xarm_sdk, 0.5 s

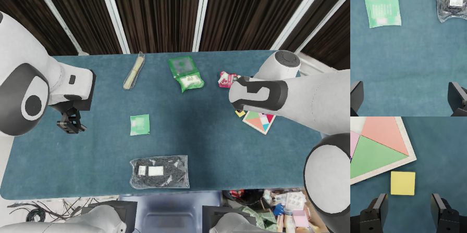R 494 -301 80, 0 1 -100, -61 79 0, 45. L 335 258 310, 0 -3 -100, -100 -4 0, 85. Camera 139 -11 833, 36 1 -93, 6 -100 1
right.set_servo_cartesian([494.4, -301.0, 80.5, 179.7, 0.5, -142.4])
right.set_gripper_position(449)
left.set_servo_cartesian([334.5, 257.8, 309.6, -179.8, -1.5, -87.5])
left.set_gripper_position(850)

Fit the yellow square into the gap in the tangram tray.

right.set_servo_cartesian([502.3, -304.4, 64.0, 179.8, -0.2, -144.5])
right.set_gripper_position(450)
